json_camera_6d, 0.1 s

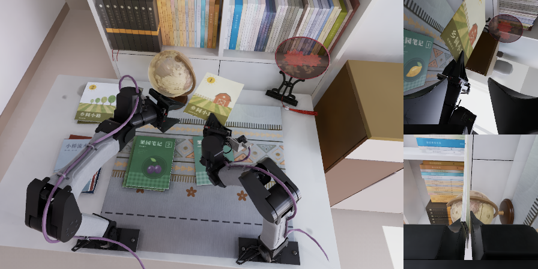R 44 -67 940, 30 -81 51, 2 53 85, 4. L -83 -77 852, 63 -34 70, 30 -72 -62, 66. Camera 966, 2 -50 -87
{"right": {"position": [0.044, -0.067, 0.940], "rotation": [0.955, 0.242, -0.173, 0.018, 0.534, 0.846], "gripper": 0.004}, "left": {"position": [-0.083, -0.077, 0.852], "rotation": [-0.716, -0.604, 0.350, 0.304, -0.722, -0.622], "gripper": 0.066}}

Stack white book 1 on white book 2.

{"right": {"position": [0.044, -0.067, 0.939], "rotation": [0.953, 0.246, -0.177, 0.019, 0.535, 0.844], "gripper": 0.000}, "left": {"position": [-0.083, -0.075, 0.855], "rotation": [-0.716, -0.604, 0.350, 0.304, -0.722, -0.622], "gripper": 0.066}}
